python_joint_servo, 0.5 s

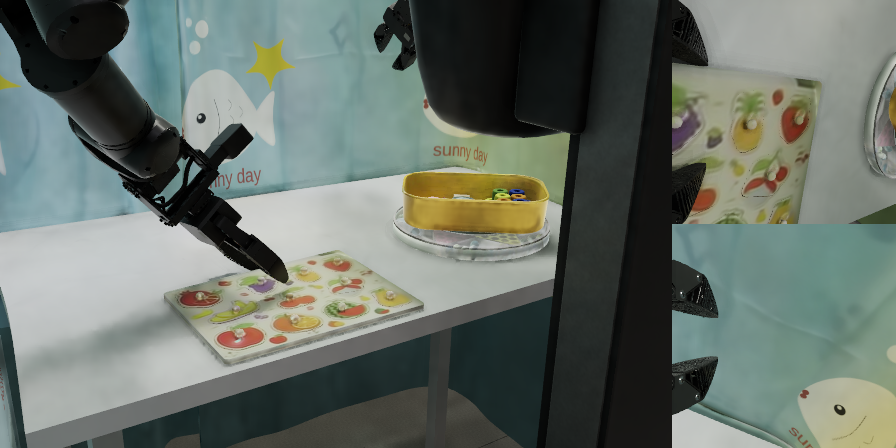R joints -23 -20 29 -112 -79 -16 -78, 593 -217 273, 79 -24 -57, -62 -36 -70, 37. L joints -28 72 -69 -101 27 6 -46, 263 214 9, -12 -65 -75, -98 -3 19, 87. Camera -656 650 465, 81 -48 -34, -51 -86 0
right.servo_j([-0.400, -0.350, 0.498, -1.959, -1.378, -0.287, -1.364])
right.gripper.move(0.037)
left.servo_j([-0.487, 1.250, -1.208, -1.764, 0.471, 0.098, -0.806])
left.gripper.move(0.087)

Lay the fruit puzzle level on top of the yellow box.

right.gripper.move(0.038)
left.servo_j([-0.358, 1.318, -1.156, -1.860, 0.456, 0.087, -0.746])
